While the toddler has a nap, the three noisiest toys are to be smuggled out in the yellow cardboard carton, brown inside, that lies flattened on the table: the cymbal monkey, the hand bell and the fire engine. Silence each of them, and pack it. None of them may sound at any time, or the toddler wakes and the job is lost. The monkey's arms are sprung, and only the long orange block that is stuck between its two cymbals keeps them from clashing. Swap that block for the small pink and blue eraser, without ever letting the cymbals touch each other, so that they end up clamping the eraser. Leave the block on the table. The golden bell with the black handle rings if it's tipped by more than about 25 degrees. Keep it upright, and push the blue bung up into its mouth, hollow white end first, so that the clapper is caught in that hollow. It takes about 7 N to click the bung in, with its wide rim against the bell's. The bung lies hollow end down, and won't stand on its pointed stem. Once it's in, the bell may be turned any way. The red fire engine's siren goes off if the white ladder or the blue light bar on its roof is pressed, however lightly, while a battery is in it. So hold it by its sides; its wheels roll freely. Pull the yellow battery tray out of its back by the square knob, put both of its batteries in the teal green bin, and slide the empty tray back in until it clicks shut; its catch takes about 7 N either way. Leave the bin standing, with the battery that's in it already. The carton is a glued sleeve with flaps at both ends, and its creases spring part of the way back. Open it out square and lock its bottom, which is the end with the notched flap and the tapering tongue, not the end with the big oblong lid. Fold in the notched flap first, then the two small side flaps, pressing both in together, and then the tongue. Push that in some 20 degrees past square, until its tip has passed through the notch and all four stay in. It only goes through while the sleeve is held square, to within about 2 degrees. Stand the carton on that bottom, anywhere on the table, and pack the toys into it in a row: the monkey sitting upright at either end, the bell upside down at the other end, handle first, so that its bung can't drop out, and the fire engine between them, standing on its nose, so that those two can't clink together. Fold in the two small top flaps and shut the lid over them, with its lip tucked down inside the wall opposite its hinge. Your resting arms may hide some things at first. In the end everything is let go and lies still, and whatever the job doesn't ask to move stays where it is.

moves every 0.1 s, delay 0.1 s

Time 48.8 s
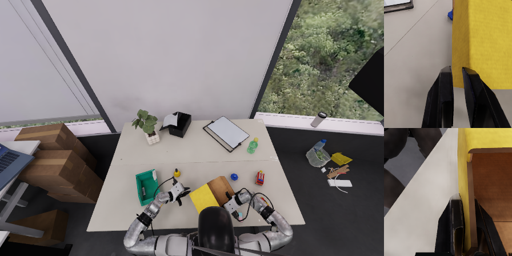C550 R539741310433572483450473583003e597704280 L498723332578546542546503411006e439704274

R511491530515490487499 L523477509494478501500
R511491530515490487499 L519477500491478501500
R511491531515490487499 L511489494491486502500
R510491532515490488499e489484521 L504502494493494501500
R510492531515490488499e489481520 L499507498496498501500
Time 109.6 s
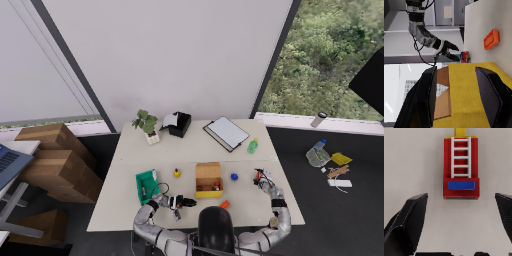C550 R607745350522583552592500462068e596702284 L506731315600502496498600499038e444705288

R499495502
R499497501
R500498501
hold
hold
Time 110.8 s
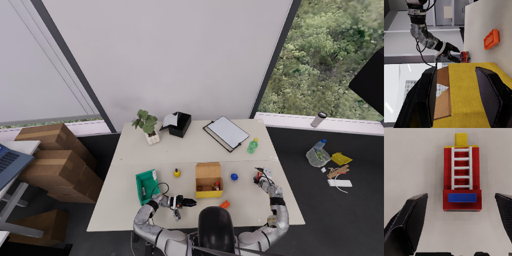C550 R608747353522582554592501461066e595702287 L506731315600502496498600499038e444705288

R504514508499501499495
R505513506
R503510505500500499494
R503510504500500499494
R502509505
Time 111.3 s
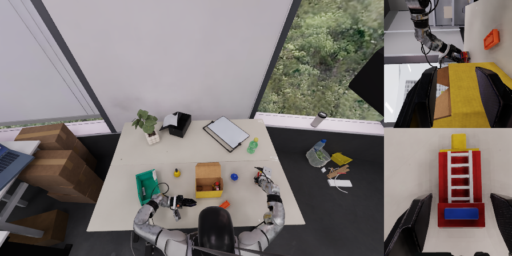C550 R610752356523582553592500460057e592704290 L506731315600502496498600499038e444705288

R502509505
R502508505
R501506502
R500504501499499499460
R499502501499499499460
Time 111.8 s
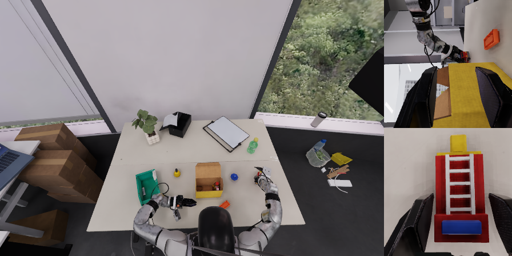C550 R611754358523582553592501460048e591704293 L506731315600502496498600499038e444705288

R500502500499499499460
R499502500499499499461
R499502499499499499461
R499502499499500499461
R499502499
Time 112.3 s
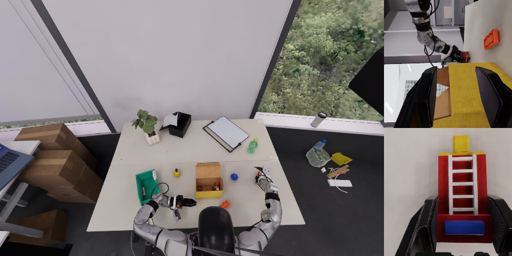C550 R611754358522581553592501461040e590704293 L506731315600502496498600499038e444705288

R499502499
R499502499
R499502499
R499502499
R500502499
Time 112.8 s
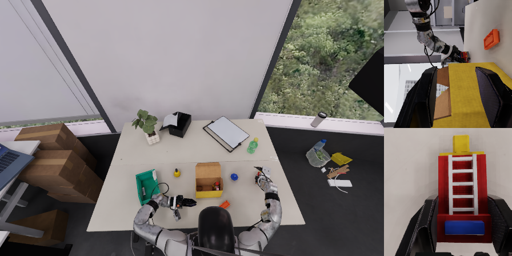C550 R611754358523581553592500461040e590704293 L506731315600502496498600499038e444705288

R499502499
R499502499
R499502499
hold
R499502499
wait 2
R499489499
R500476499
R488470496500491500490
R479464497503484501490
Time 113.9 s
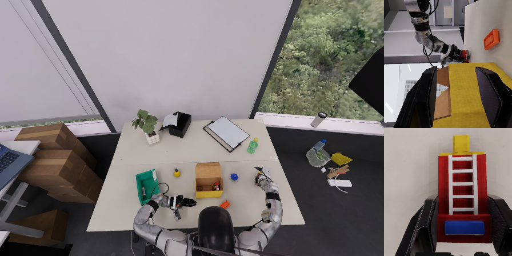C550 R610753356522584549592498462040e591703292 L506731315600502496498600499038e444705288

R469463496505478501490
R464464494504477502490
R463464493504477502490
R463464492505477502490
R465465489505477501490
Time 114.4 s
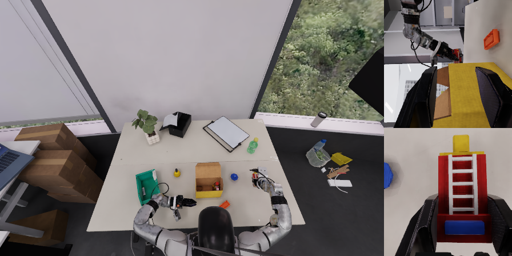C550 R598742350505585552600499491040e596697285 L506731315600502496498600499038e444705288

R465465488505477501490
R465465488505478502490
R466466487505478502490
R476472494505485502490
R477473493505485501490
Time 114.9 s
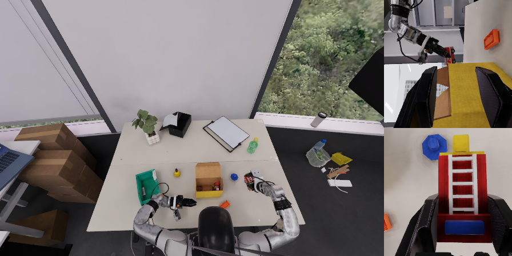C550 R584733342486585550597502524040e599691280 L506731315600502496498600499038e444705288

R475472490505484501490
R480474492506487500490
R478474491506486501490
R475473487506484502490
R478476490505486501490
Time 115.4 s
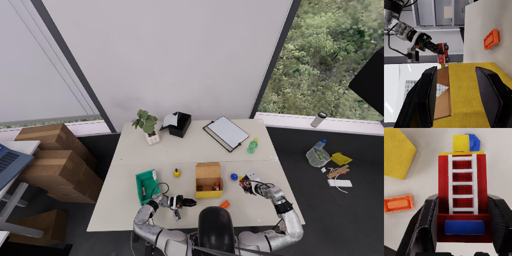C550 R575726336474585546590503544040e599687278 L506731315600502496498600499038e444705288

R477477488506485501490
R473477485505483502490
R479480489505486501490
R476481489505485502490
R474482485505483502490
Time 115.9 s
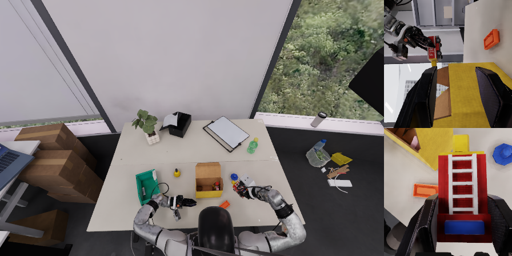C550 R564721328462584539577505564040e599684276 L506731315600502496498600499038e444705288

R469485482506479502490e499493496
R468488484506478502490e499495499
R467496488506478502490
R467504490504478502490
R467512493504478502490
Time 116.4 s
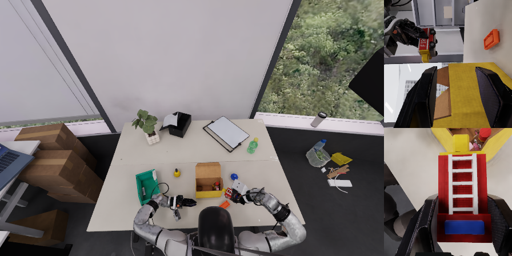C550 R552718320451583528556505583040e599683276 L506731315600502496498600499038e444705288

R466514496505478501490
R478507500506486501490
R480507500505488501490
R480509500505488501490
R476510499505486501490
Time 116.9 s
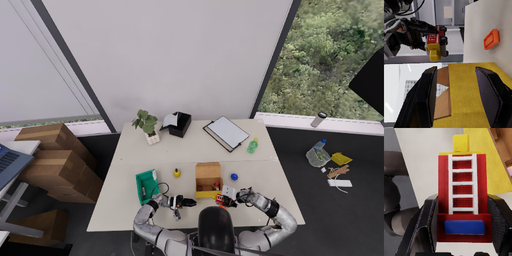C550 R539727316444582512529506596040e596690285 L506731315600502496498600499038e444705288

R481507500506489501490
R484504501505491502490
R486503501505493502490
R488501502505494502490
R490500502504495502490
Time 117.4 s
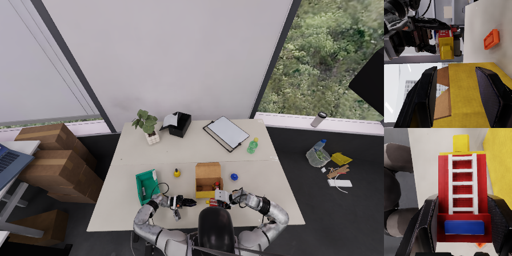C550 R532732314442582504514504599040e593695291 L506731315600502496498600499038e444705288

R491499503504496502490
R490499502504496502490
R490498502504496502490
R491498503504496502490
R493496505505497502490
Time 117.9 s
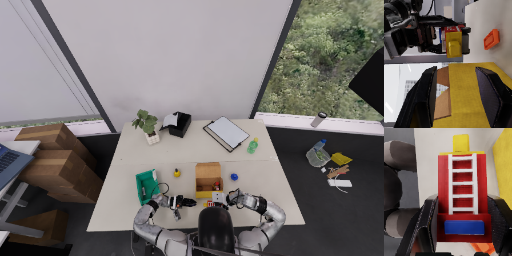C550 R529735312442582501508505600040e592697293 L506731315600502496498600499038e444705288

R495494506505498502490
R496493505504499502490
R496493505504499502490
R496493505504499503490
R496493504504499503490
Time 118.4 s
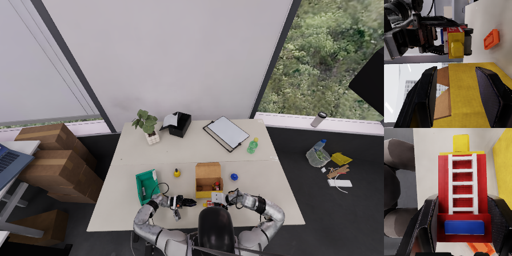C550 R528735312443582501507503600040e591697293 L506731315600502496498600499038e444705288

R497494504503499502490
R498496503
R499497503
R500499502
hold
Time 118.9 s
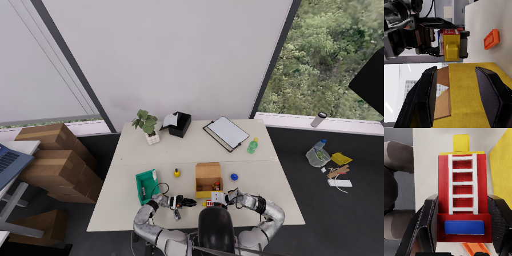C550 R527734313441581502505501600040e591697293 L506731315600502496498600499038e444705289

hold
hold
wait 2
L509499499500500500495
L517498499500500500495
L518496499
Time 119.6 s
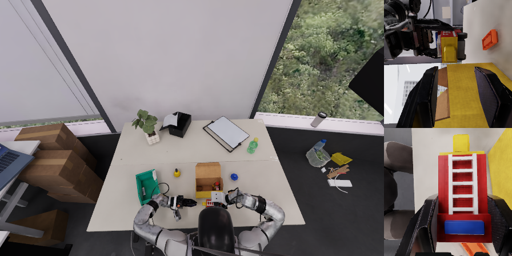C550 R528733313441581503505501600040e591697293 L507732314600503496497600499035e444705289

L517496500
L515497500
L514497500
L510497501
L509497501499500499493
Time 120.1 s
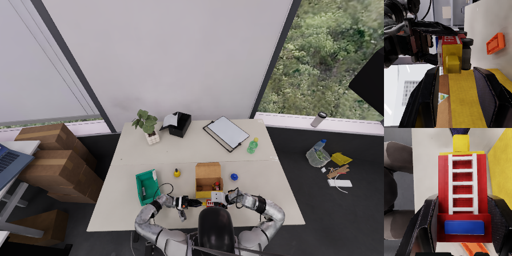C550 R528733313441581503505501600040e591697293 L514731314600503496497600499033e445707290

L509498500499500499493
L510498499
L510499499
L507499499
L504499500500500499473
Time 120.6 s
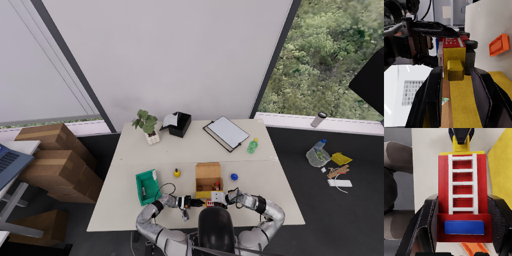C550 R528733313441581503505501600040e591697293 L517731314600503496497600499027e446708290

L502498500500500499473
L502499499500500500486
L502499499499501499486
L502499499499501499487
hold
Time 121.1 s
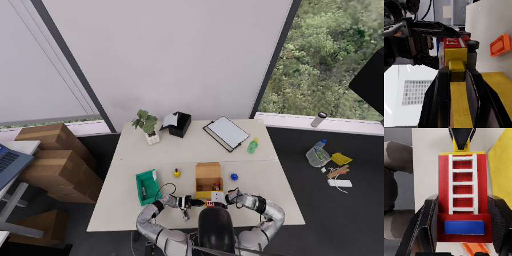C550 R528733313441581502505501600040e591697293 L517731314600503496497600499015e446708290

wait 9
L497499500
L493499500
L488499500
L484500500
R503501500 L478502500
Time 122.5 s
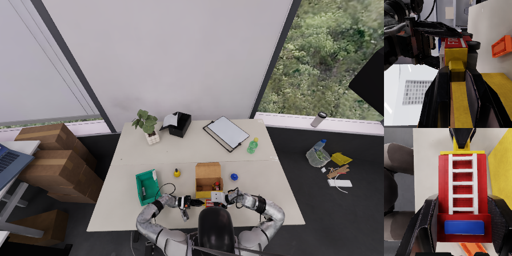C550 R526733313440580502504501600040e591697294 L516730314600500495499600498015e446708290

R505503500500502498490 L472503501
R507504501500503497490 L468504501500499503490
R503501500 L472503501
R502501500 L475503501
R502501500 L483503501
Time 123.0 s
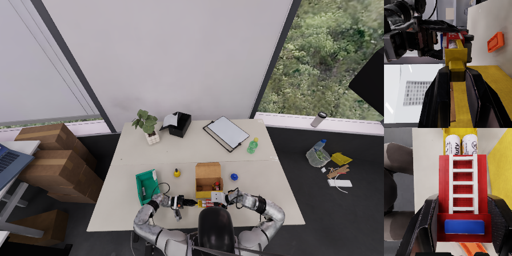C550 R527733313440580503505500600040e591697293 L506730314600500495499600498015e444705289

L485503501
L486502500
L485502500
L486502500
L486502501
